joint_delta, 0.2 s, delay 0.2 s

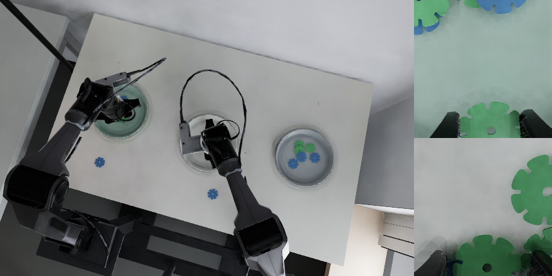R joints 37 131 -99 2 63 -78, 351 -5 18, 1 0 -100, 91 42 1, 43. L joints -2 107 -73 -3 57 -35, 355 286 56, -2 0 -100, 59 -81 -1, 32. Camera 224 -37 986, 15 6 -99, 29 -96 -1

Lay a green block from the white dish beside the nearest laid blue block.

R500500500500500500482 L505397664493440420494
